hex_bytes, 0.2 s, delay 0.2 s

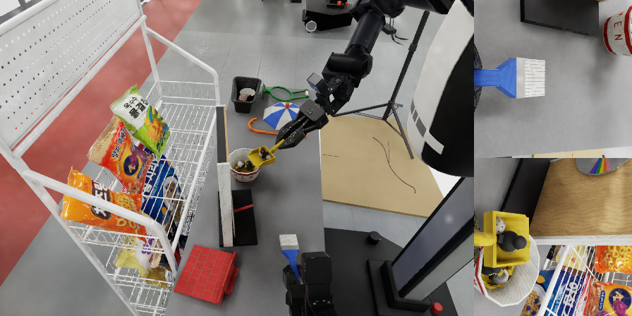R 130 640 686, -75 53 -41, -48 0 88, 14. L 134 709 315, -4 63 78, 100 1 4, 17. Camera 763, -1 71 70, 100 1 0

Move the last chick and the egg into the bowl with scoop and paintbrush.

7F68257F477A80585BFFF79A80A81B804839805FFF
